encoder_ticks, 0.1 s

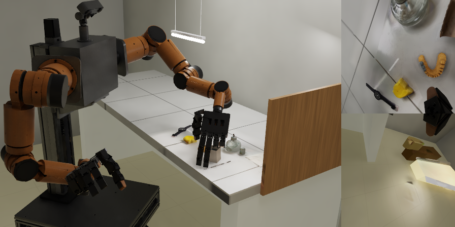R joints 85 -99 55 69 -104 -126 -44, 335 -547 119, 77 0 -64, 1 100 0, 150, tips -94 -46 167, -184 -207 115, -160 -231 111, -37 -90 42, -19 -109 35. L joints -137 -86 -97 38 -60 -68 -101, 488 87 47, -36 39 -85, 64 -56 -53, 150, tips -95 48 166, -181 206 116, -157 228 109, -37 91 43, -18 109 36. Camera 949 -1612 854, -33 88 -34, 94 35 0
3017,924,2678,2836,864,616,1548,150,-94,-46,167,-184,-207,115,-160,-231,111,-37,-90,42,-19,-109,35,489,1067,944,2480,1369,1274,895,150,-95,48,166,-181,206,116,-157,228,109,-37,91,43,-18,109,36

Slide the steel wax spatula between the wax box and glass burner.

3017,924,2678,2836,864,616,1548,150,-94,-46,167,-184,-207,116,-160,-230,112,-38,-91,42,-19,-109,34,490,1056,945,2484,1380,1300,874,150,-95,48,166,-181,206,117,-157,228,109,-37,91,43,-18,109,35
